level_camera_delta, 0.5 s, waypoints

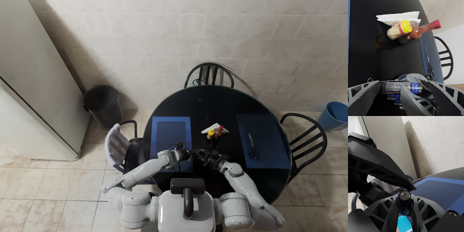R 153 1200 532, -83 2 56, 54 28 80, 13. L 146 1196 534, 75 51 43, 60 -79 -13, 63. Camera 1331, 0 83 56, 100 0 0

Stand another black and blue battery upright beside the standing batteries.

R602528442490500460496 L429556518513499563501
